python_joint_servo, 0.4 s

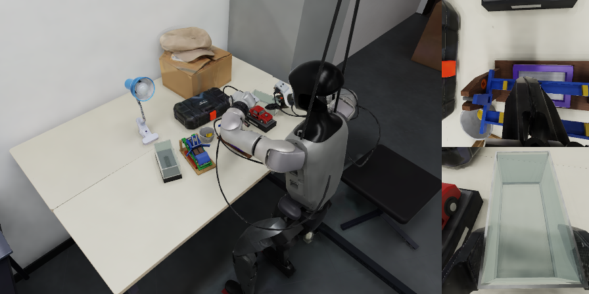R joints -31 -68 38 21 70 10 9, 381 -302 35, 82 16 -55, 19 -98 0, 68. L joints -95 22 -70 17 -33 60 -42, 344 -53 96, 21 -37 -91, -98 -3 -21, 0. Camera -321 718 961, 50 -50 -71, -70 -71 0
right.servo_j([-0.546, -1.186, 0.668, 0.362, 1.225, 0.171, 0.158])
right.gripper.move(0.068)
left.servo_j([-1.657, 0.385, -1.213, 0.295, -0.569, 1.055, -0.737])
left.gripper.move(0.000)

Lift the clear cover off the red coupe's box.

right.servo_j([-0.538, -1.190, 0.664, 0.370, 1.228, 0.158, 0.161])
right.gripper.move(0.026)
